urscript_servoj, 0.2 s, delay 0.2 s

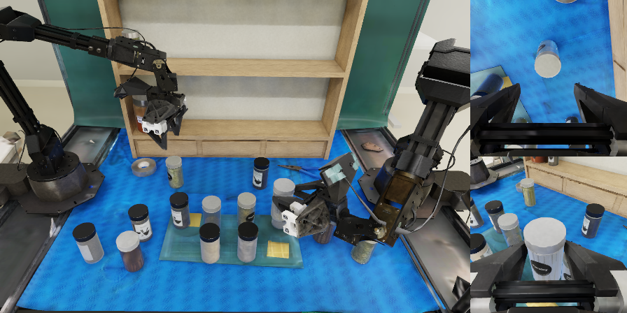R joints 54 20 24 -70 87 135, -152 -108 159, 72 64 -26, 66 -75 -1, 41. L joints 10 -9 26 0 73 -153, 54 168 163, 1 0 -100, 95 -30 1, 61. Camera -621 5 603, 81 -1 -59, 0 -100 2
servoj([0.9344, 0.3414, 0.4157, -1.2304, 1.5257, 2.3502]) # right
rq_move(89) # right
servoj([0.1727, -0.1572, 0.4546, 0.0069, 1.2709, -2.6697]) # left
rq_move(5) # left

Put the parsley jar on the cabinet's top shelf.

servoj([0.9421, 0.3378, 0.3959, -1.2360, 1.5332, 2.3514]) # right
rq_move(131) # right
rq_move(0) # left
